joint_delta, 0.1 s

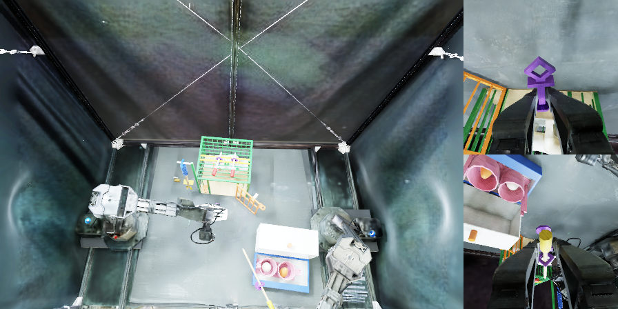R joints 52 27 -47 -25 117 -74, -293 -137 289, 37 19 -91, -46 89 0, 13. L joints 1 11 22 23 48 81, 76 61 68, 29 -18 -94, 11 98 -15, 8. Camera -216 10 1234, 44 -1 -90, 1 -100 2

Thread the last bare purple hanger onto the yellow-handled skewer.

R500500500500500500487 L518460508391453539492
